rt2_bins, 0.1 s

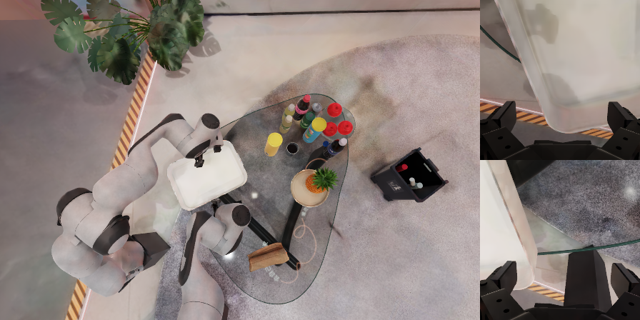R 422 66 177, -23 26 -94, -55 -83 -9, 85. L 555 328 175, -34 12 -93, -56 -82 9, 85. Camera 480 -28 1383, 16 15 -97, 68 -73 0

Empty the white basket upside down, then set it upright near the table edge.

0 130 137 122 130 129 135 0 134 130 122 129 130 135 0
